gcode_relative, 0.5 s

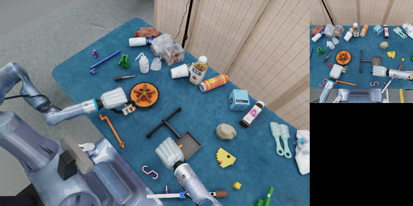R 322 -152 81, 1 0 -100, 3 100 0, 13, tips -6 98 110, -21 114 140, -24 79 88, -41 80 79, -57 83 66. L 340 144 72, 24 -37 -90, 88 -31 36, 53, tips 2 91 130, 19 134 151, 19 78 80, 37 82 73, 54 83 64. Camera 181 -221 850, 32 34 -89, 73 -68 0

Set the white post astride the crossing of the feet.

T1 G91 G1 X0.0 Y0.0 Z0.0 A0.0 B0.0 C0.0 S0.0
T2 G91 G1 X20.5 Y-38.4 Z0.0 A13.8 B-8.0 C-13.8 S7.2
